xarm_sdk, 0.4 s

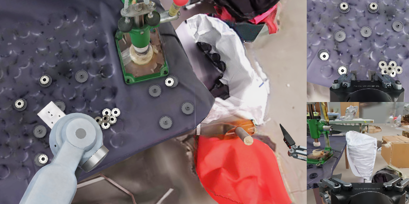R 412 -210 110, 95 14 -29, 15 -99 0, 103. L 523 285 46, 18 4 -98, 44 -90 4, 28. Camera 291 183 1215, 22 -7 -97, -31 -95 0
right.set_servo_cartesian([412.1, -210.4, 110.1, -179.9, -73.1, 8.3])
right.set_gripper_position(850)
left.set_servo_cartesian([523.3, 284.6, 45.9, 177.6, -10.4, 26.5])
left.set_gripper_position(233)

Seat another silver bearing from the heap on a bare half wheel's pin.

left.set_servo_cartesian([548.8, 249.2, 46.1, 176.9, -6.3, 34.8])
